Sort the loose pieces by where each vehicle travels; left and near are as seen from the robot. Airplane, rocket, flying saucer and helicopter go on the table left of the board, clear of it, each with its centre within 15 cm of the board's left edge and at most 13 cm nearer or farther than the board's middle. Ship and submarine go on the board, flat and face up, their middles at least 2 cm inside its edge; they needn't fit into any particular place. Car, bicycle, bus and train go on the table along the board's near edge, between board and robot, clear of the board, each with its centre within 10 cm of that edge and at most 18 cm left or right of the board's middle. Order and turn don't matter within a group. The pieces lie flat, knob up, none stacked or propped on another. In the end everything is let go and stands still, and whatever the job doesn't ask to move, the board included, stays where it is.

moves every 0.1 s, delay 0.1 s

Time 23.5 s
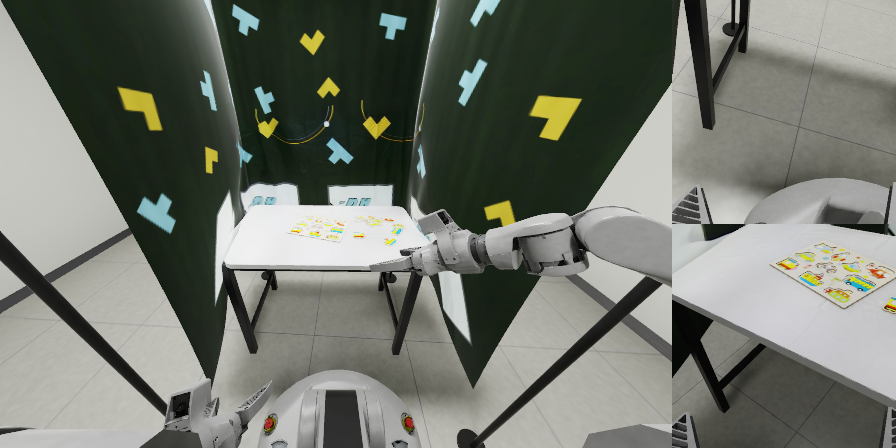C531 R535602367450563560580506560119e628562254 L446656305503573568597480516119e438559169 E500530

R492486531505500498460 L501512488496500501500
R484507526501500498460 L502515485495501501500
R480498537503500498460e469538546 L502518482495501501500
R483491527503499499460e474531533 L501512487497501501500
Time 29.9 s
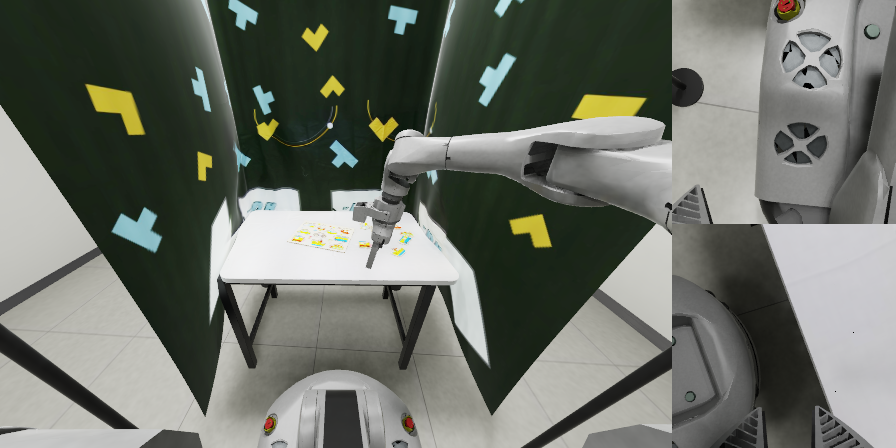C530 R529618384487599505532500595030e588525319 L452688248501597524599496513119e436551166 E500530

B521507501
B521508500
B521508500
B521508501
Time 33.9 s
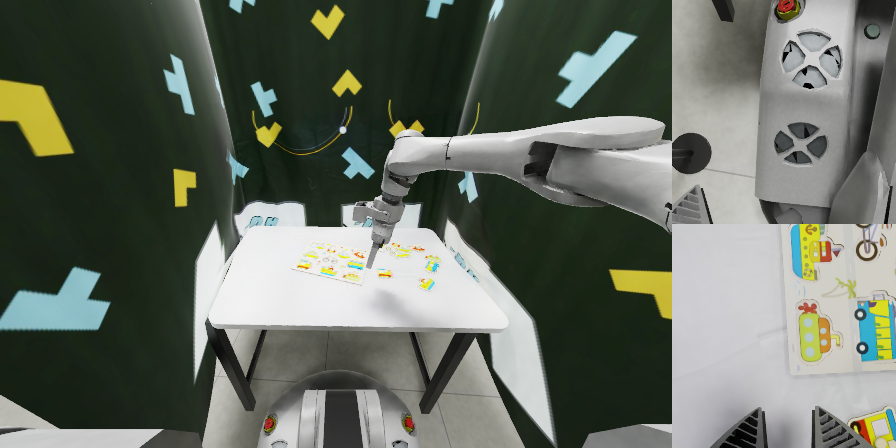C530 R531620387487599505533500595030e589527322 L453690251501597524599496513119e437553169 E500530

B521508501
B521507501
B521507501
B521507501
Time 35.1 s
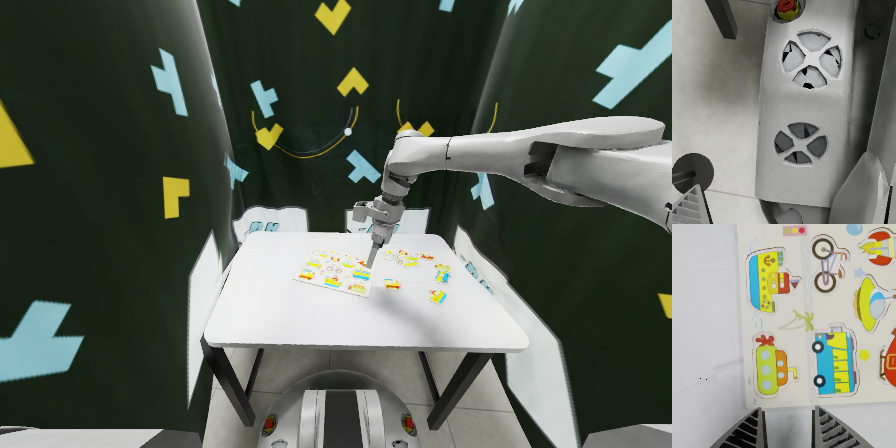C531 R531623386487599505533500594030e590530321 L453693250501597524599496512119e437556168 E500530

B522508501
B522508501
B522508500
B521507500
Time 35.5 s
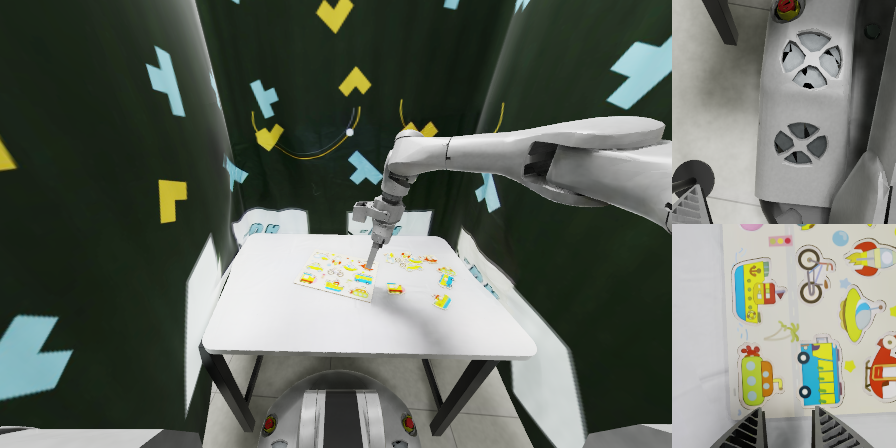C530 R534618386486599505530500595030e594525322 L459688248501597524599496515119e445551165 E500530

B521507501
B521507501
B521507501
B521508501
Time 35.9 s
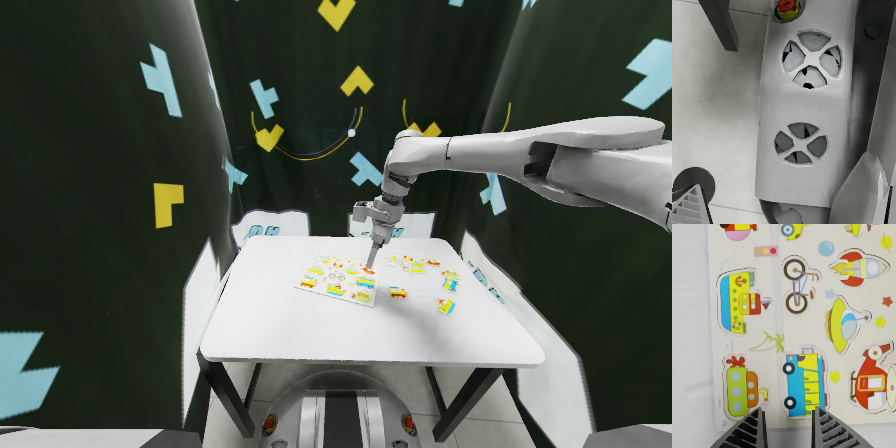C531 R531620387487599505533500595030e589527322 L453690251501597524599496513119e437553169 E500530

B521508501
B521508501
B521507500
B521507500
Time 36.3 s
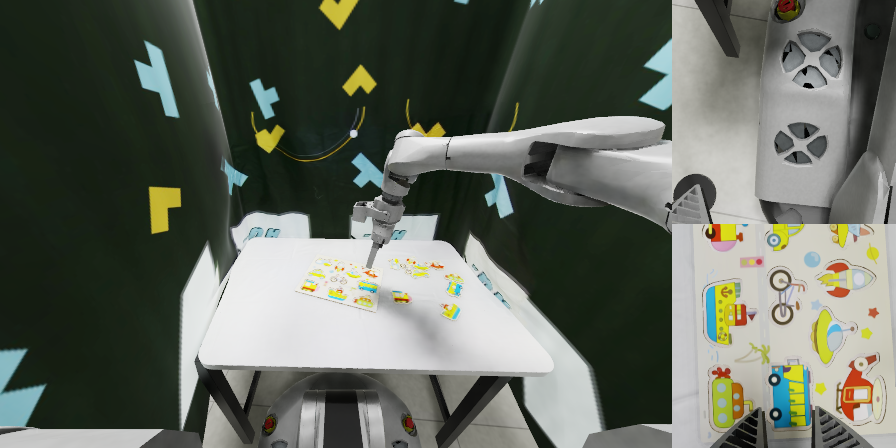C530 R529618388487599505533500594030e587525322 L451688252501597524599496512119e434551170 E500530

B521507501
B521507501
B521508501
B521508501
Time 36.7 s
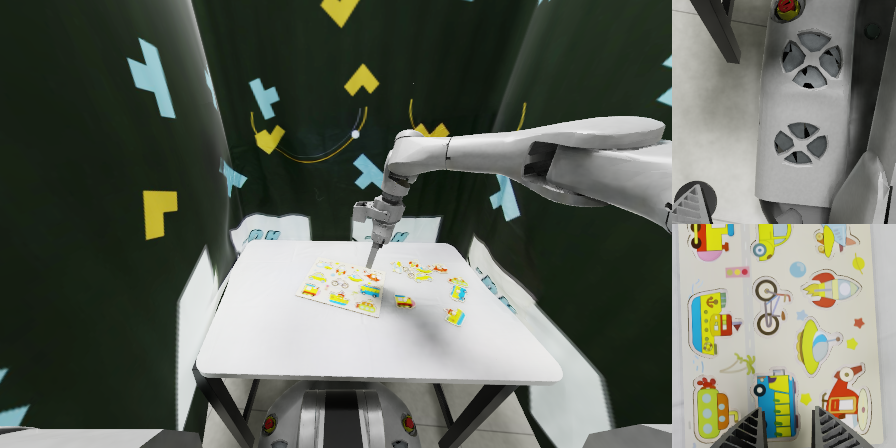C530 R531617390486599505531500595030e590524326 L455687253501597524599496514119e440550171 E500530

B521508501
B521507500
B521507500
B521507501
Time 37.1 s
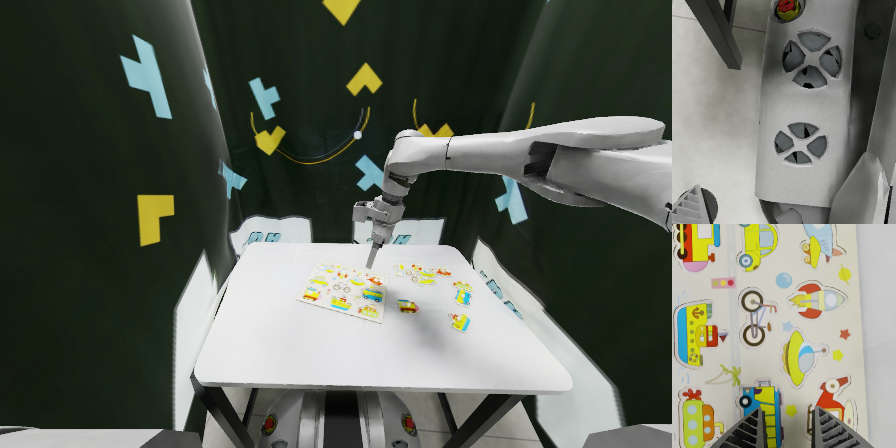C531 R532620385487599505533500594030e590527320 L453691249501597524599496512119e437554167 E500530

B521507501
B521508501
B521508501
B521508501
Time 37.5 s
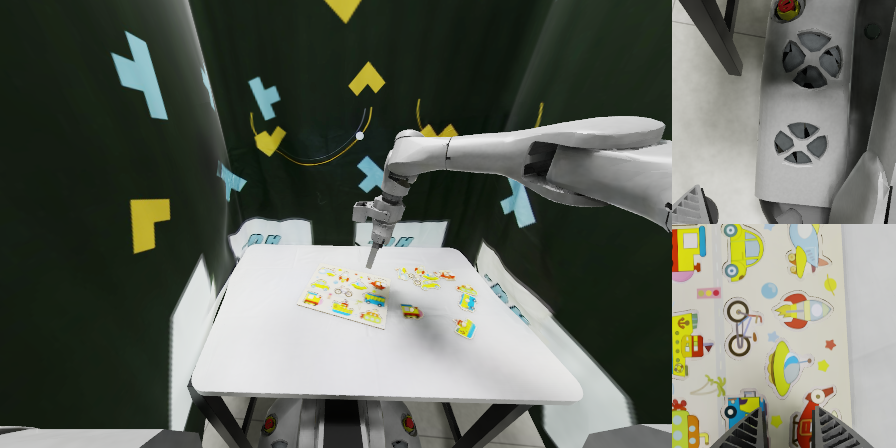C531 R530620382487599505533500594030e588527316 L451690246501597524599496512119e434553164 E500530

B521507500
B521507501
B521507501
B521507501
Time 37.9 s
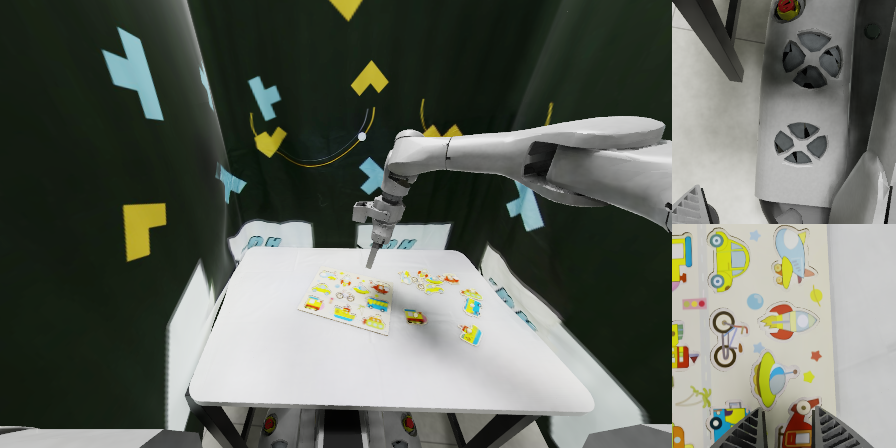C531 R528619386487599505533500594030e587526320 L450689250501597524599496512119e434552168 E500530

B521508500
B521508501
B521508501
B521507501
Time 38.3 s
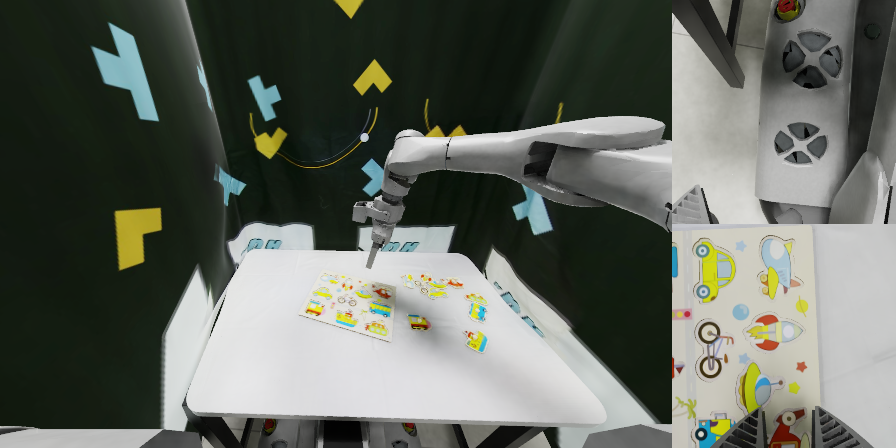C531 R528621389487599505532500595030e587528324 L450691253501597524599496513119e434554171 E500530

B521507501
B517506500
B512505500
B507504500
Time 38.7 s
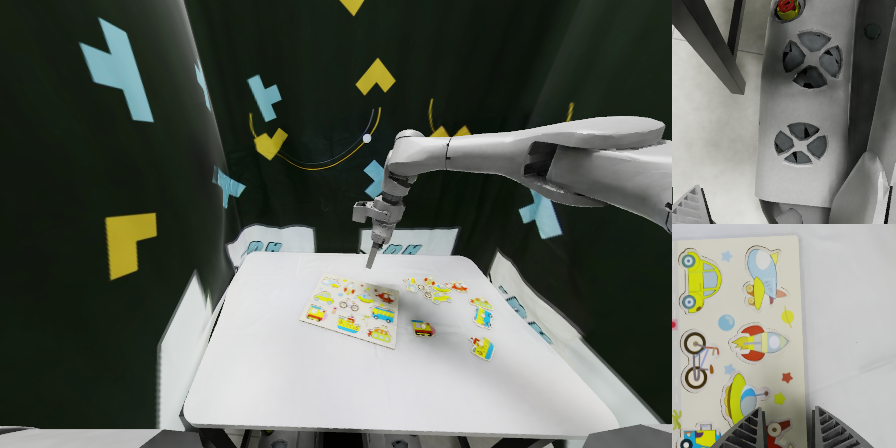C530 R529620387486599505532500595030e588527322 L452690250501597524599496513119e437553168 E500530

hold
hold
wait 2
R515502497499500498500
R530505495498500496500
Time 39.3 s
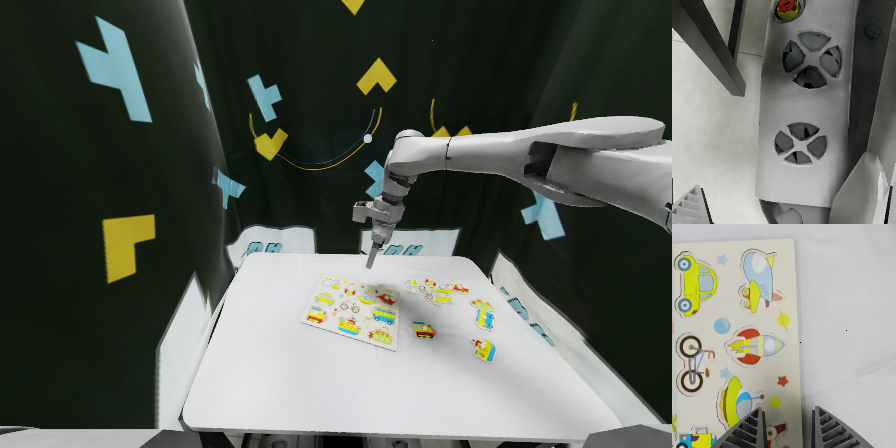C531 R529621385487599505532500595030e588528321 L451691249501597524599496513119e436554167 E500530

R537505495499500496500
R524502497
R525502497499500498500
R532504496499499497500
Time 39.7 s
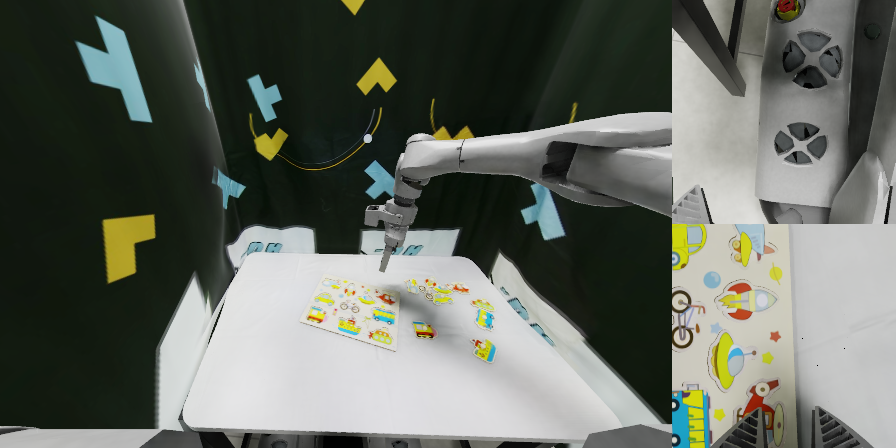C531 R540623384491600503532500595030e593527318 L451691249501597524599496513119e436554167 E500530

R536504495499500497500
R524502496
R525503497499500498500
R532505495499499496500
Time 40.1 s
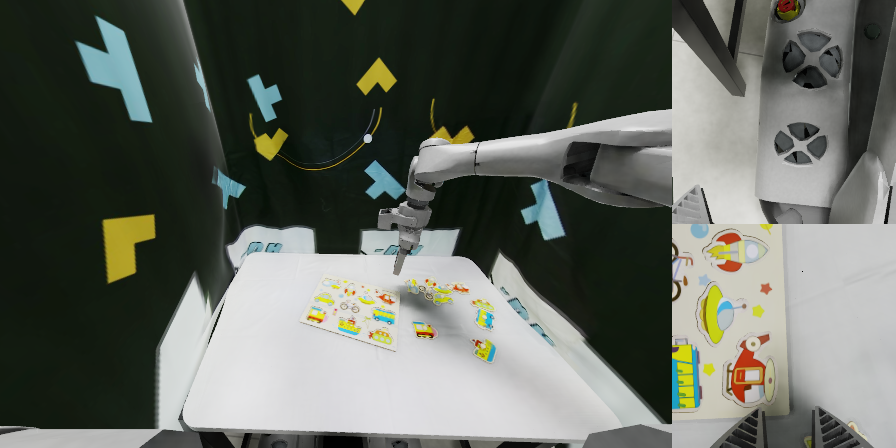C531 R552625382495600502532500595030e598526315 L451691249501597524599496513119e436554167 E500530

R536505495499500496500
R523502497
R524502497499500498500
R531504495499499497500
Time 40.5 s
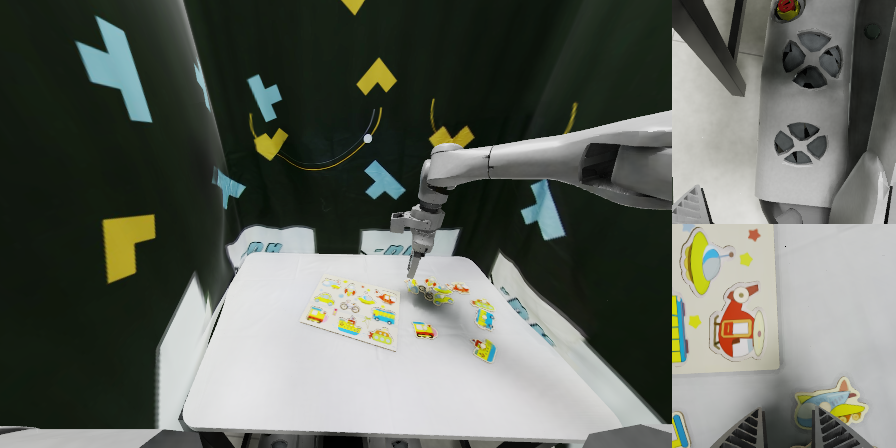C531 R564627380499600500532500595030e603525312 L451691249501597524599496513119e436554167 E500530

R536504494499500496500
R524502496
R524503497499500498500
R532505495499499497500
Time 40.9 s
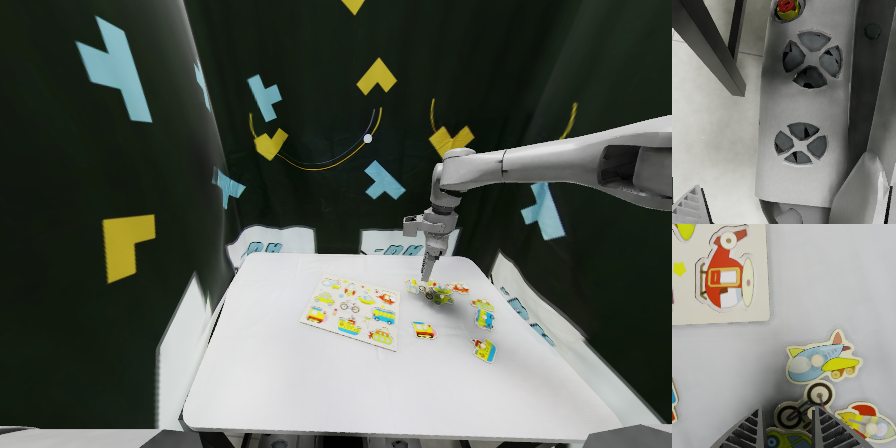C531 R575629378503600499532500595030e607524309 L451691249501597524599496513119e436554167 E500530

R538505494499500497500
R524502496
R524502497499500498500
R532504496499500496500e505495495
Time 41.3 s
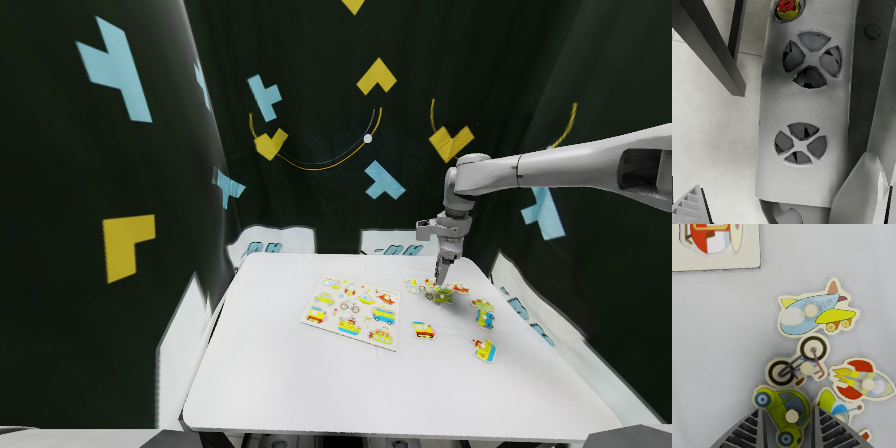C531 R587630376507600498531500595030e611524306 L451691249501597524599496513119e436554167 E500530

R538505495499501496500e507495493
R523500499
R525501499499500498500
R533504496499500497500
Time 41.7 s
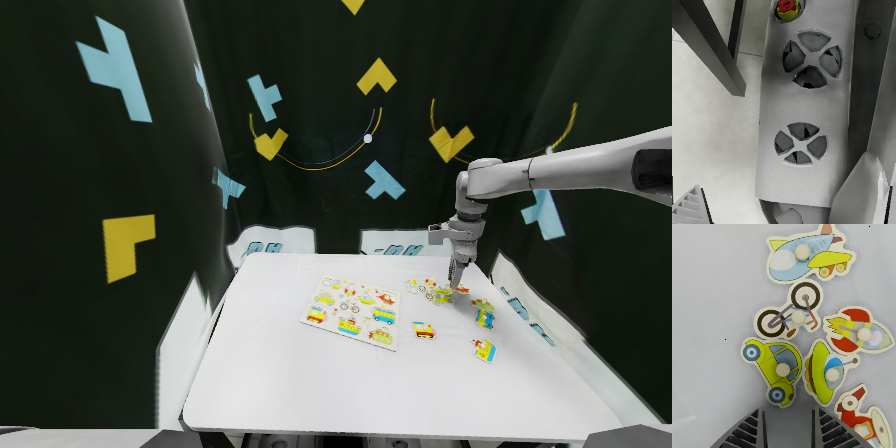C531 R599632375511599496532500595030e613523304 L451691249501597524599496513119e436554167 E500530

R538505495499500496500
R525503496
R525503496499500498500
R531505495499500497500
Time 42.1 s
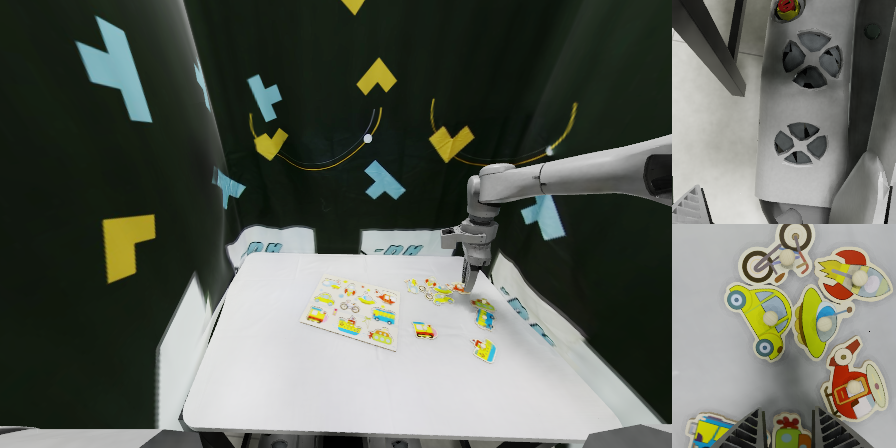C531 R610634373515599495531500595030e615523301 L451691249501597524599496513119e436554167 E500530

R532506495499501497500e502498497
R526505496499500497500e501497499
R518503501
R514506501
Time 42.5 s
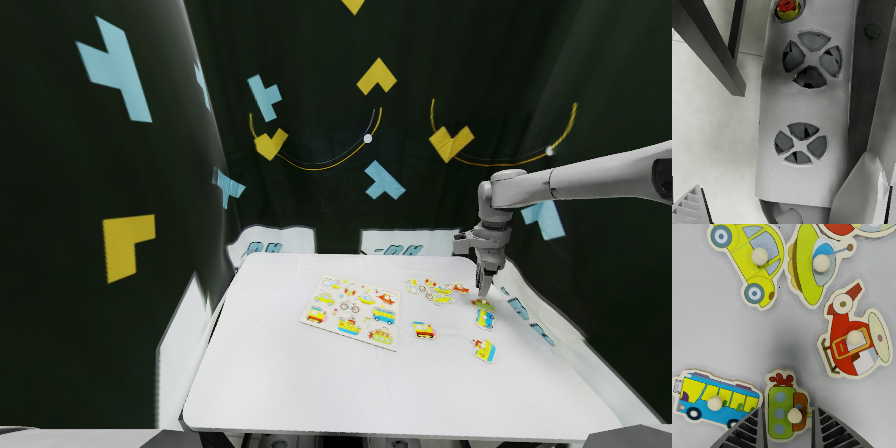C531 R621636371519598493532501595030e617523300 L451691249501597524599496513119e436554167 E500530

R514507499500500499500
R513507498
R510506498
R508507498e497498503
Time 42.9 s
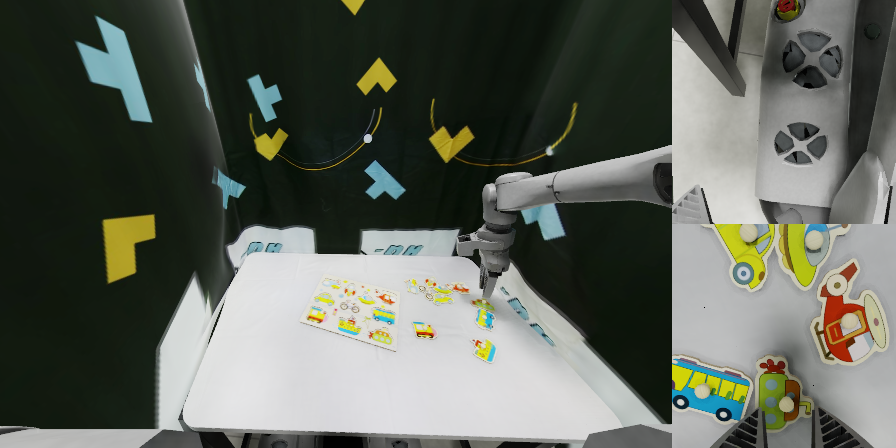C531 R625638371519598493531500595030e617524299 L451691249501597524599496513119e436554167 E500530

R506507499e497498504
R501502504
R501504502
R501506500
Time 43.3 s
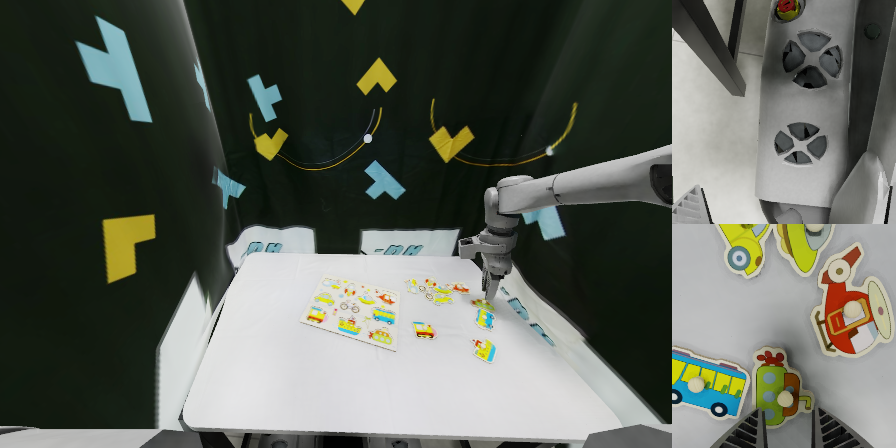C531 R627640370520598493531500595030e617524299 L451691249501597524599496513119e436554167 E500530

R500505500
R499503501
R499501501
R498501501
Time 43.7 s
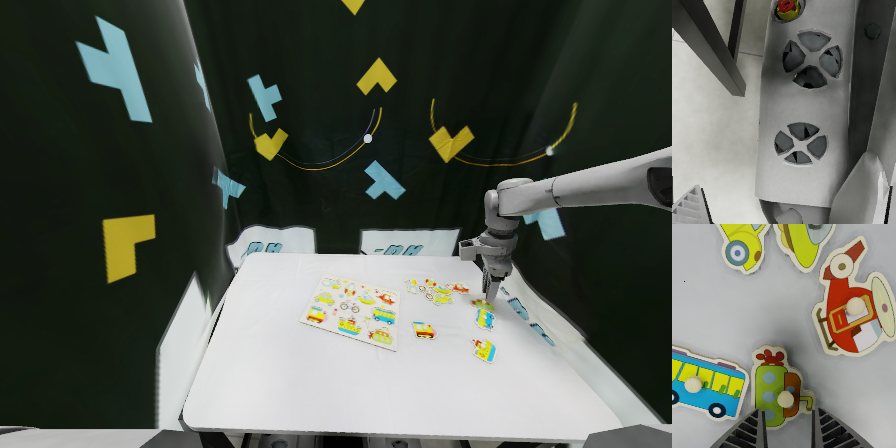C531 R628642370520598493531500595030e617525300 L451691249501597524599496513119e436554167 E500530

R498500501
R498500501
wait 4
R500506500499501499500
R500509499
R502510498
R502508498
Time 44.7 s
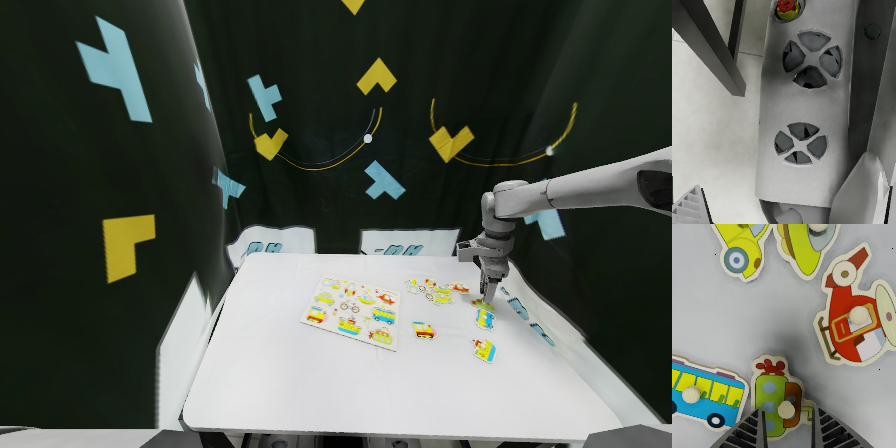C531 R627644370520598493532501595030e616526301 L451691249501597524599496513119e436554167 E500530

R502506498
R503503499
R503503500
R502504500
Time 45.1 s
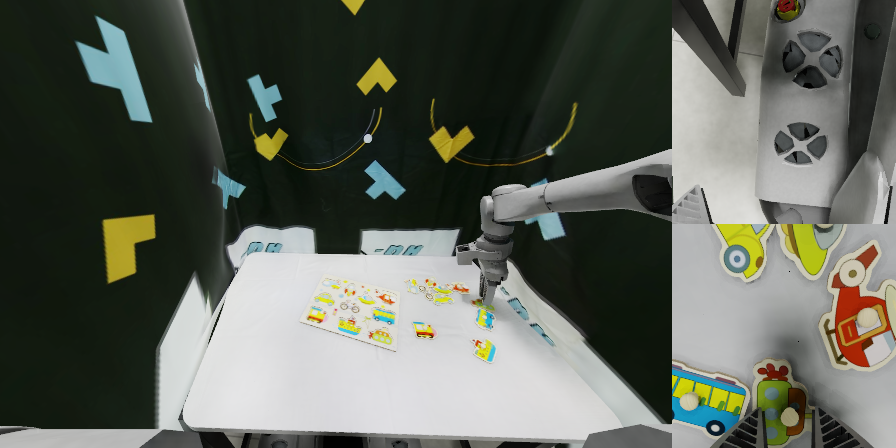C531 R627646370520598492532501595030e616527301 L451691249501597524599496513119e436554167 E500530

R502505500
R502504500
R502502500
hold
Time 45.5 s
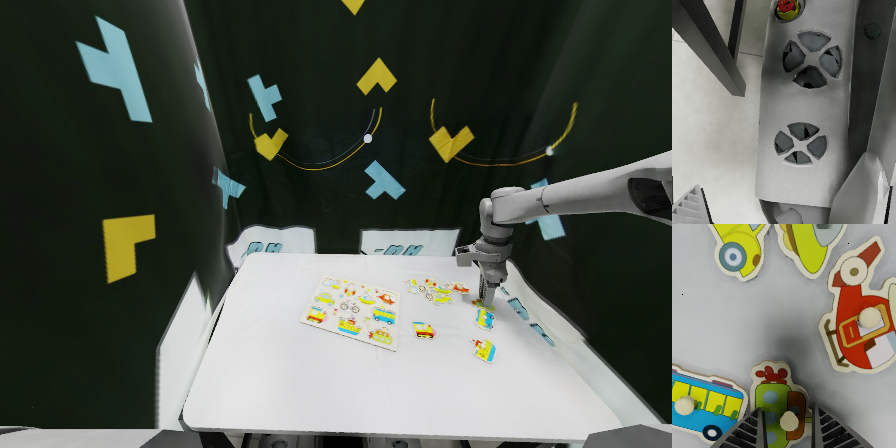C531 R627648370520598492532501595030e615528301 L451691249501597524599496513119e436554167 E500530

hold
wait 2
R500500500501500500477
R500500500500500500477
R501500499500501500492
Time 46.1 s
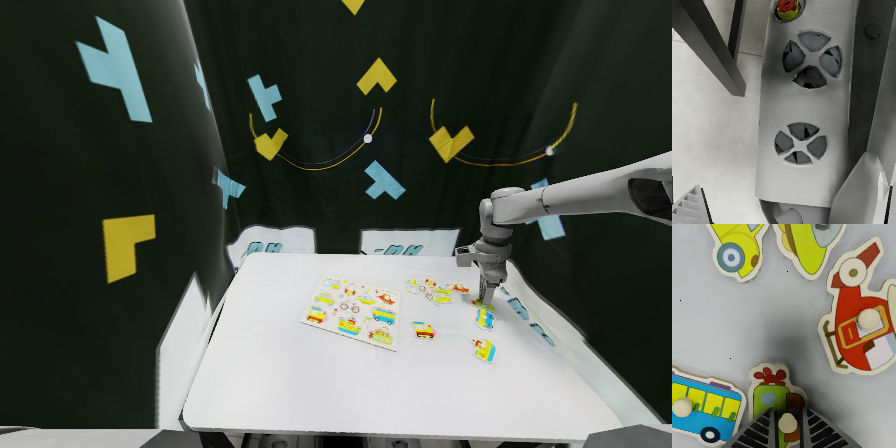C531 R627648370520598493532500595013e615528301 L451691249501597524599496513119e436554167 E500530

hold
hold
hold
R500495500
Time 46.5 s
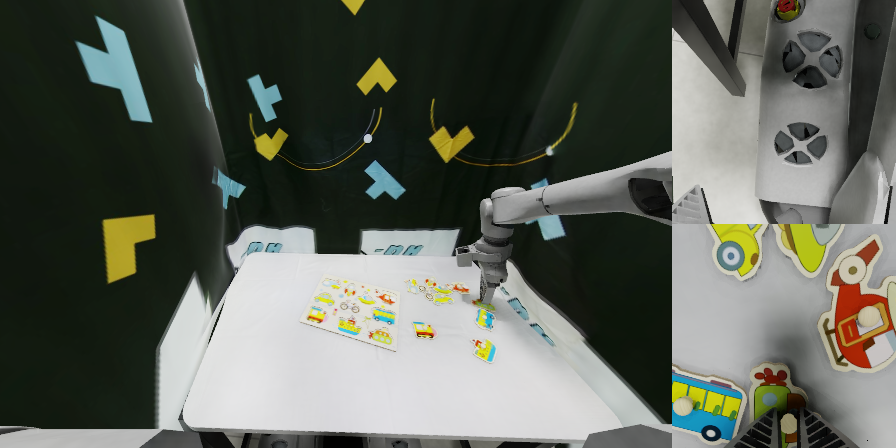C531 R628648370520598493532500595011e616528301 L451691249501597524599496513119e436554167 E500530

R500490500
R501481500
R503476499
R504483500
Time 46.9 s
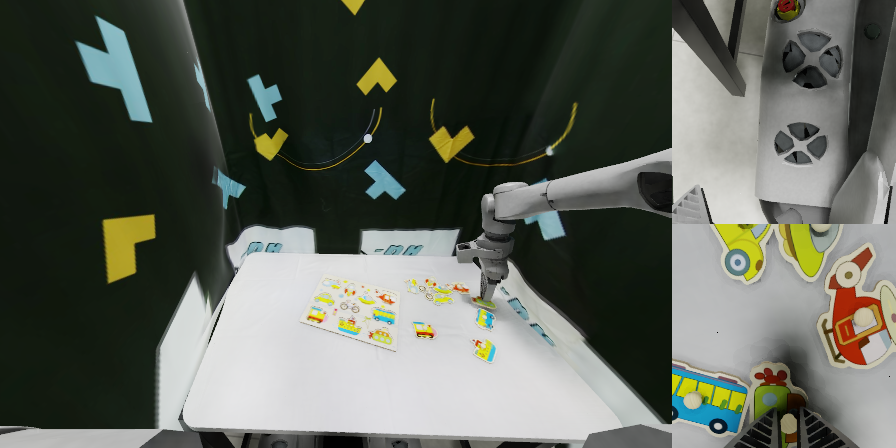C531 R627643370520598493533500594011e616526300 L451691249501597524599496513119e436554167 E500530

R504493500
R504499498
R504500498
R504500498
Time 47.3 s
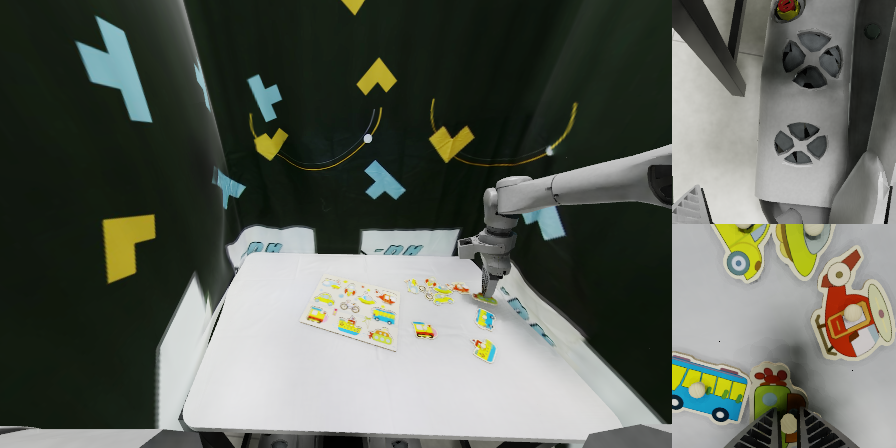C531 R627641370520598493533500594011e617524300 L451691249501597524599496513119e436554167 E500530

R503500499
hold
hold
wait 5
R485499500500498500490
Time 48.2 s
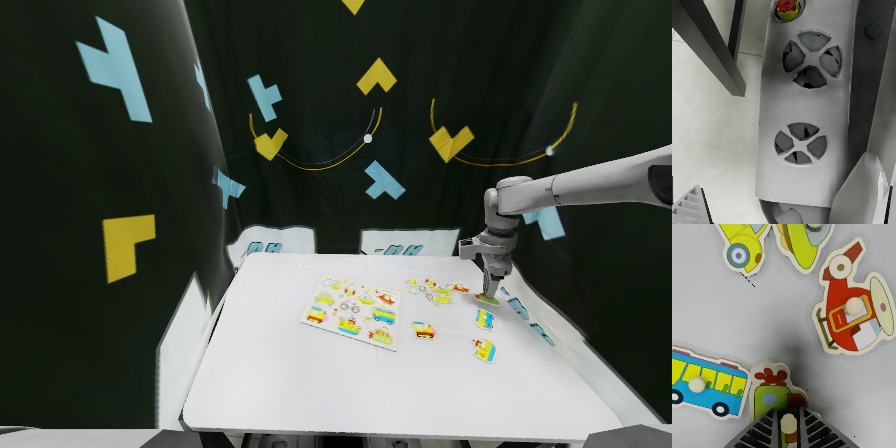C531 R628641370520598493533500594011e617524300 L451691249501597524599496513119e436554167 E500530

R470499500500496500490
R460499501501495501490
R470499503501497501490
R470498502501497501490
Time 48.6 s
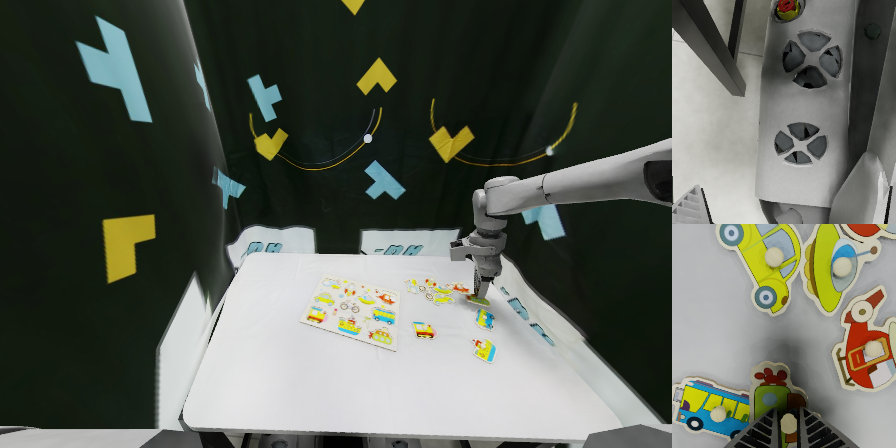C531 R618641369521598493529500596011e616522301 L451691249501597524599496513119e436554167 E500530

R464498502500496501490
R458498502500495501490
R471499502501496500490
R470501500500496500490
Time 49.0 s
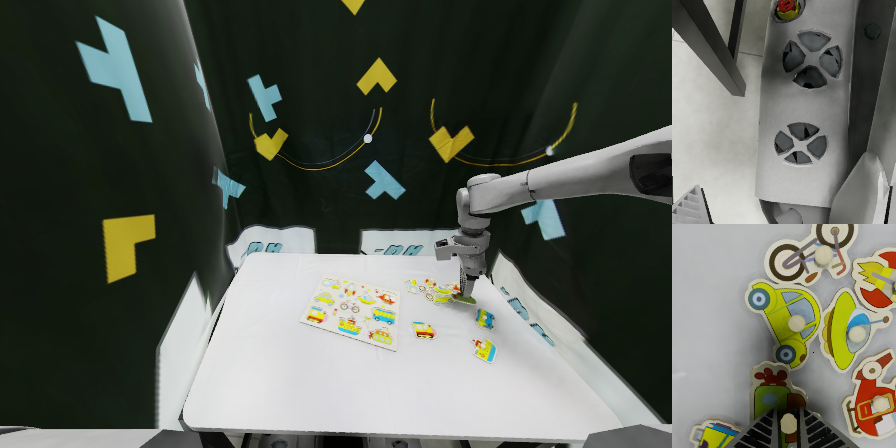C531 R607640369521598495524500597011e613521304 L451691249501597524599496513119e436554167 E500530

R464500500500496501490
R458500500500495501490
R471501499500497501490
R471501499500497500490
